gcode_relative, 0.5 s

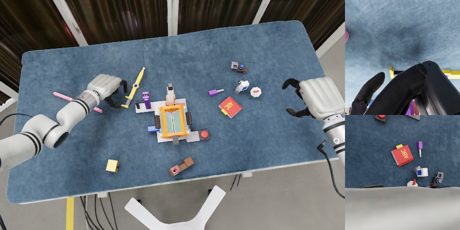R 370 -360 177, 31 47 -83, 92 9 39, 56, tips -21 89 119, -35 134 137, -30 86 77, -42 86 60, -61 81 54. L 515 147 23, -22 -45 -86, 89 -45 1, 55, tips 13 87 121, 34 132 144, 31 83 84, 45 84 67, 61 81 58. Camera 147 10 760, 35 -5 -93, -14 -99 0

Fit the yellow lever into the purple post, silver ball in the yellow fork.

T1 G91 G1 X0.0 Y0.0 Z0.0 A0.0 B0.0 C0.0 S62.9
T2 G91 G1 X-3.0 Y-4.5 Z-8.3 A0.0 B0.0 C0.0 S61.7
